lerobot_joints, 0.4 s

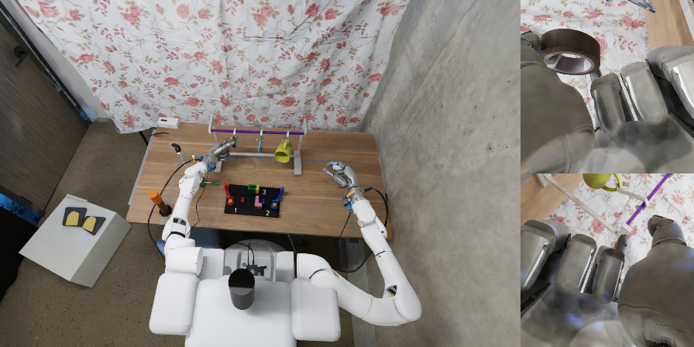R joints -116 -60 45 -126 50 -2 -1, 487 -316 348, 42 86 -29, -82 49 30, 29, tips -62 -142 236, -58 -179 237, -29 -143 139, -8 -144 135, 11 -149 126. L joints 32 24 15 -66 -41 13 -23, 701 137 217, 15 -96 24, 74 -5 -67, 62, tips -72 132 222, -72 208 223, -33 154 124, -12 156 120, 8 162 113. Camera -193 -43 1420, 51 2 -86, 5 -100 0
{"right_j1.pos": -115.5, "right_j2.pos": -60.3, "right_j3.pos": 45.1, "right_j4.pos": -125.9, "right_j5.pos": 50.0, "right_j6.pos": -2.5, "right_j7.pos": -0.5, "right_grip.pos": 30, "right_thumb_x.pos": -61.9, "right_thumb_y.pos": -141.6, "right_thumb_z.pos": 236.1, "right_index_x.pos": -58.0, "right_index_y.pos": -178.9, "right_index_z.pos": 236.5, "right_middle_x.pos": -28.9, "right_middle_y.pos": -142.6, "right_middle_z.pos": 139.0, "right_ring_x.pos": -8.2, "right_ring_y.pos": -143.6, "right_ring_z.pos": 134.7, "right_little_x.pos": 11.4, "right_little_y.pos": -148.9, "right_little_z.pos": 126.0, "left_j1.pos": 31.8, "left_j2.pos": 23.7, "left_j3.pos": 14.5, "left_j4.pos": -65.5, "left_j5.pos": -41.5, "left_j6.pos": 12.7, "left_j7.pos": -23.3, "left_grip.pos": 66, "left_thumb_x.pos": -72.4, "left_thumb_y.pos": 131.8, "left_thumb_z.pos": 222.0, "left_index_x.pos": -72.3, "left_index_y.pos": 207.9, "left_index_z.pos": 223.2, "left_middle_x.pos": -33.0, "left_middle_y.pos": 153.5, "left_middle_z.pos": 123.6, "left_ring_x.pos": -11.8, "left_ring_y.pos": 156.0, "left_ring_z.pos": 119.8, "left_little_x.pos": 8.1, "left_little_y.pos": 161.5, "left_little_z.pos": 112.5}

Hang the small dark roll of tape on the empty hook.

{"right_j1.pos": -115.5, "right_j2.pos": -60.3, "right_j3.pos": 45.1, "right_j4.pos": -125.9, "right_j5.pos": 50.0, "right_j6.pos": -2.5, "right_j7.pos": -0.5, "right_grip.pos": 32, "right_thumb_x.pos": -61.6, "right_thumb_y.pos": -142.4, "right_thumb_z.pos": 235.9, "right_index_x.pos": -58.0, "right_index_y.pos": -178.8, "right_index_z.pos": 236.5, "right_middle_x.pos": -28.9, "right_middle_y.pos": -142.7, "right_middle_z.pos": 138.9, "right_ring_x.pos": -8.3, "right_ring_y.pos": -143.8, "right_ring_z.pos": 134.5, "right_little_x.pos": 11.4, "right_little_y.pos": -148.9, "right_little_z.pos": 126.0, "left_j1.pos": 31.8, "left_j2.pos": 23.7, "left_j3.pos": 14.5, "left_j4.pos": -65.5, "left_j5.pos": -41.5, "left_j6.pos": 12.7, "left_j7.pos": -23.3, "left_grip.pos": 59, "left_thumb_x.pos": -71.3, "left_thumb_y.pos": 134.2, "left_thumb_z.pos": 222.1, "left_index_x.pos": -71.5, "left_index_y.pos": 205.9, "left_index_z.pos": 223.3, "left_middle_x.pos": -33.0, "left_middle_y.pos": 153.5, "left_middle_z.pos": 123.6, "left_ring_x.pos": -11.8, "left_ring_y.pos": 155.9, "left_ring_z.pos": 119.8, "left_little_x.pos": 8.1, "left_little_y.pos": 161.5, "left_little_z.pos": 112.5}
